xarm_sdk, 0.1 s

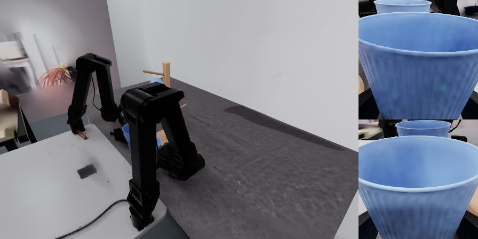R 152 -131 45, -9 98 -19, 100 9 0, 70. L 150 -11 45, -20 -97 -16, -98 20 1, 70. Camera -140 -642 554, 56 65 -52, 76 -65 0
right.set_servo_cartesian([151.6, -131.0, 45.2, -179.8, -78.9, 94.9])
right.set_gripper_position(674)
left.set_servo_cartesian([150.2, -10.9, 44.8, 174.9, -80.9, -96.5])
left.set_gripper_position(676)

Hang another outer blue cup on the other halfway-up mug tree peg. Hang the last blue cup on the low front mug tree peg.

right.set_servo_cartesian([151.0, -131.5, 57.8, -182.5, -78.9, 97.5])
right.set_gripper_position(555)
left.set_servo_cartesian([150.1, -10.2, 54.6, 174.8, -80.4, -95.9])
left.set_gripper_position(553)
